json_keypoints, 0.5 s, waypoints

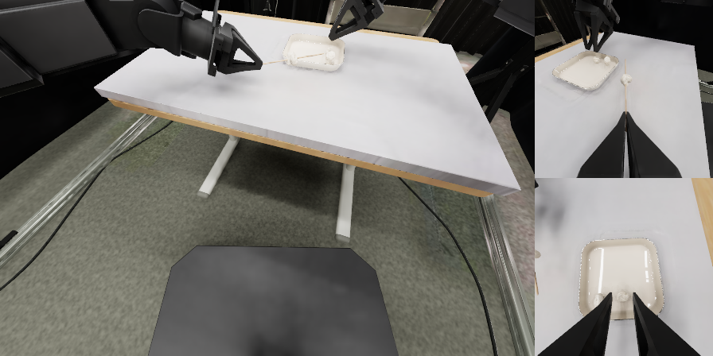R 727 -131 56, 18 57 -80, 95 -30 0, 29. L 595 50 46, 16 -88 -44, -98 -18 1, 1. Base. Camera 219 24 226, 51 0 -86, 2 -100 1
{"right": {"points": [705.5, -199.2, 152.4, 703.1, -123.6, 56.0, 750.0, -138.3, 55.9]}, "left": {"points": [575.6, 156.1, 99.1, 584.8, 48.3, 46.1, 605.6, 52.2, 46.0]}, "base": [0.0, 0.0, 0.000]}

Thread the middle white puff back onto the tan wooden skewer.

{"right": {"points": [706.9, -200.6, 152.7, 704.7, -124.4, 56.7, 752.4, -139.7, 56.5]}, "left": {"points": [573.7, 152.6, 100.2, 582.8, 45.1, 46.7, 602.4, 48.7, 46.6]}, "base": [0.0, 0.0, -0.001]}
